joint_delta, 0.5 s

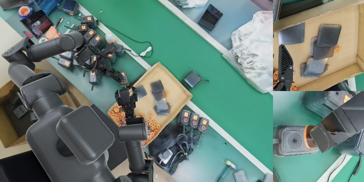R joints -11 -21 53 -136 -11 75 13, 277 123 111, 24 66 -71, 94 -35 -1, 80. L joints 25 52 21 -134 116 65 29, 288 171 188, 33 -62 -71, -23 -78 58, 24. Camera 229 -59 1209, 8 12 -99, 81 -58 0

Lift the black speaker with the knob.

R498500501503501497500501 L497561450394464482659488
